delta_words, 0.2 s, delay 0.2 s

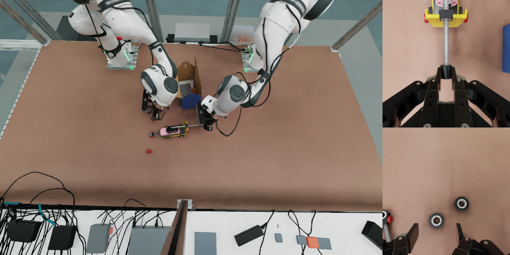R -229 851 380, -44 90 3, 1 -3 100, 59. L 72 833 300, -32 95 -2, -11 -1 99, 20. Camera 932, 1 95 32, 100 -1 0

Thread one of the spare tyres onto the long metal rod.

R left 13 down 11 near 3 tipnear 2 cw 1 tipleft 4 L up 2 away 1 tipaway 0 close 20
